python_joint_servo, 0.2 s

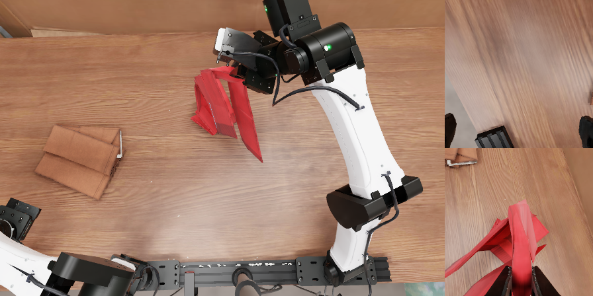R joints 24 115 139 -80 -22 -49, 402 1 336, 33 55 -77, 94 -24 24, 11. L joints 68 78 67 -69 0 -1, 97 489 169, 6 16 -99, 93 -36 0, 90. Camera 35 36 906, 33 0 -94, -2 -100 0
right.servo_j([0.422, 2.014, 2.419, -1.404, -0.388, -0.861])
right.gripper.move(0.011)
left.servo_j([1.183, 1.355, 1.164, -1.210, 0.005, -0.014])
left.gripper.move(0.090)

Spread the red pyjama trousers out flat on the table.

right.servo_j([0.346, 1.959, 2.315, -1.478, -0.371, -0.948])
right.gripper.move(0.000)
